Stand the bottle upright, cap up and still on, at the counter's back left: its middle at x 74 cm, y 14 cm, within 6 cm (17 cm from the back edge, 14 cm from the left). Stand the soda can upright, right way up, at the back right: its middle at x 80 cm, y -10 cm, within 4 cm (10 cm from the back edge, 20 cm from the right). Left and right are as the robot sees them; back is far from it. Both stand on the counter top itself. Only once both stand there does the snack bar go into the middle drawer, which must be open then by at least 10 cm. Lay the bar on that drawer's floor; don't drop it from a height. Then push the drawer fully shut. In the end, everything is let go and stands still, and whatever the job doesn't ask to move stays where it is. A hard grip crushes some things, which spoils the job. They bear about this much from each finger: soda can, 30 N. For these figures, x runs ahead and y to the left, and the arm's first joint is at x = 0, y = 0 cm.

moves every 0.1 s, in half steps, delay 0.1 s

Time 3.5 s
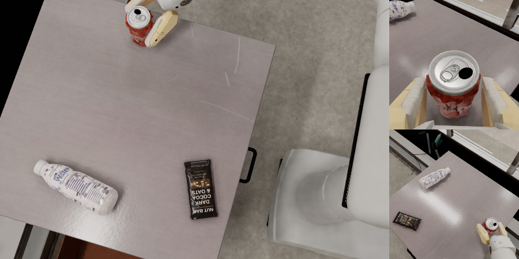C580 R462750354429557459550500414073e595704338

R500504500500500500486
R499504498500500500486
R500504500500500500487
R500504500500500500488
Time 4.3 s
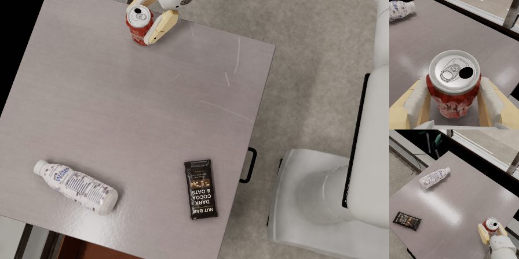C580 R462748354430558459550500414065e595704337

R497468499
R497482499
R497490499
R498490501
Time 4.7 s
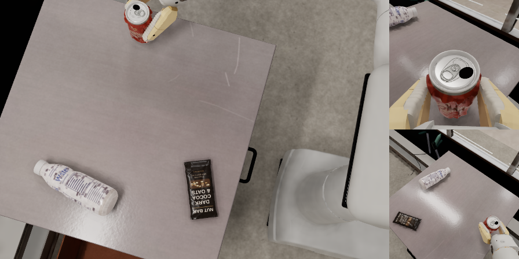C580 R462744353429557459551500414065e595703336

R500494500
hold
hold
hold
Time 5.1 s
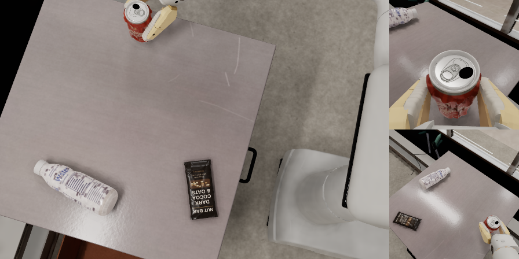C580 R462744353429557459551500414065e594703336

hold
R476500492
R453500483
R439504473
R437508472
R436506470
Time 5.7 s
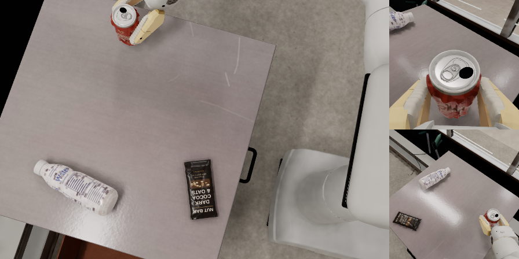C580 R452743350429557459550501413065e587704337

R434506470
R434506470
R434508470
R436506470
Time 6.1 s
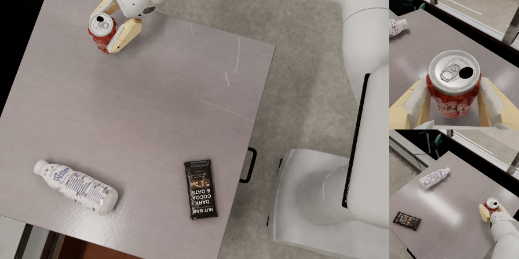C580 R441743346429557459550501413065e578706336

R436508470
R434508470
R434508470
R435508468
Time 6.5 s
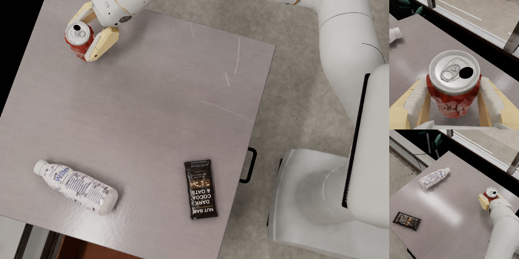C580 R427743340429557459550501413065e566709335

R435510468
R441518470
R446526473
R466534482
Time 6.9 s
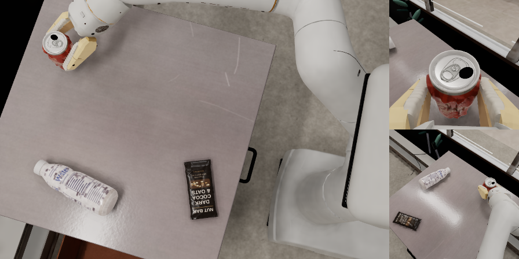C580 R416745335429557459550501414065e556712334

R482536492
R495534498
R500530500
R501518502499500498540
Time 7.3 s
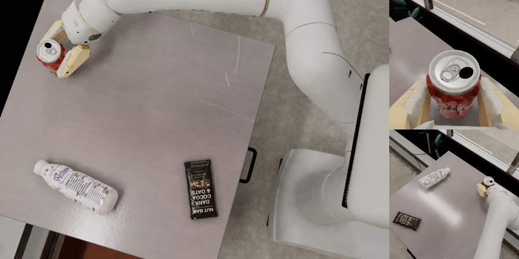C580 R413749334429557459551501414065e553714333

R501508502500500500540
R508490506500500500529
R516476509500500500509
R528444520
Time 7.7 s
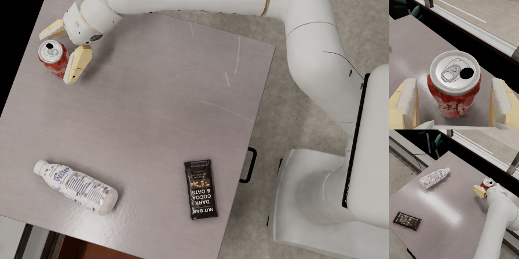C580 R415749334429557459551501414105e555713334

R539422526
R545404531
R549398531
R545404531
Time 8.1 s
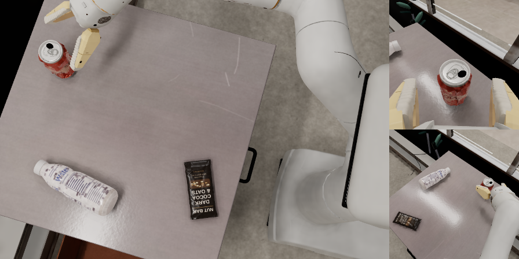C580 R424731339430558459551500414105e558710333

R539414526
R530436519
R521450512
R510476505
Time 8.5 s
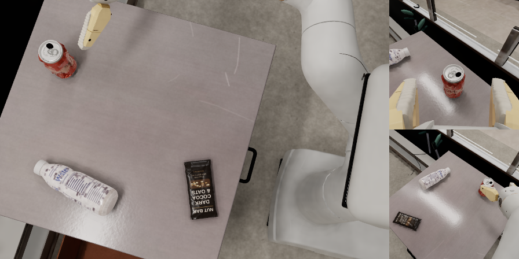C580 R431717344429557459550501414105e560709333

R500494500
R499504498
R499504498
R499504498
R499504498
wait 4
R499502496e496502499
R495508487506494500500e490502497
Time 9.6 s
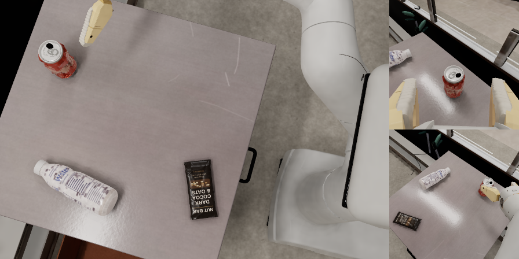C580 R431716343429557459551501414105e559709332

R491514476515486499500e482502492
R485518459520476501500e474502486
R479524446526470501500e468502482
R478530433530466502500e464500477
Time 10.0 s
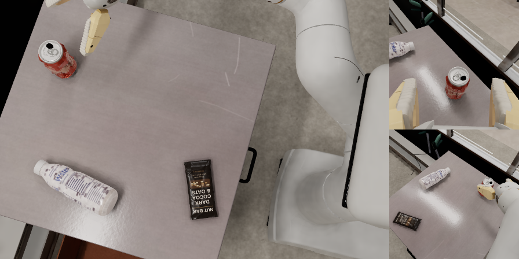C580 R429720337435563457563512424105e555709330

R476532421535460502500e460500472
R480532414537454502500e457500469
R480532407538450506500e455500463
R478534404540446505500e454500459
